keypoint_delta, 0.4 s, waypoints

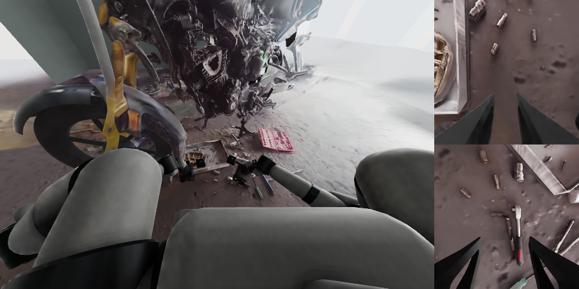R 113 615 360, -38 90 20, 44 -1 90, 59. L -135 611 342, 28 96 10, 32 1 -95, 28. Base. Camera 750, 0 71 70, 100 0 0

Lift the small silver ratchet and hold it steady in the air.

R500500500498500496502500504 L500500500498500505501500496 B516487510
